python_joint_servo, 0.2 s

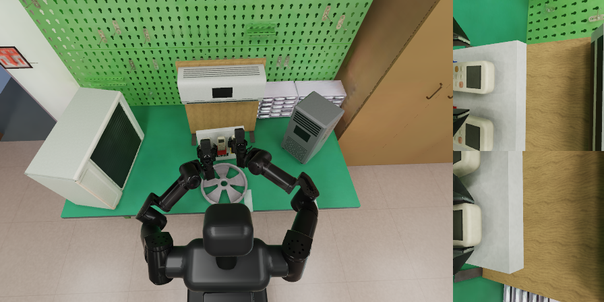R joints -63 -28 71 -87 -89 22 -52, 667 -53 274, 87 12 -49, 12 -99 -1, 46. L joints -39 27 -43 -107 76 35 72, 603 108 295, 90 11 -43, 12 -99 1, 70. Camera -94 -1 1394, 52 0 -86, 0 -100 0
right.servo_j([-1.098, -0.494, 1.232, -1.517, -1.547, 0.386, -0.900])
right.gripper.move(0.046)
left.servo_j([-0.674, 0.466, -0.744, -1.867, 1.324, 0.616, 1.261])
left.gripper.move(0.070)

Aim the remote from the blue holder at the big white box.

right.servo_j([-1.097, -0.494, 1.233, -1.518, -1.545, 0.383, -0.900])
right.gripper.move(0.004)
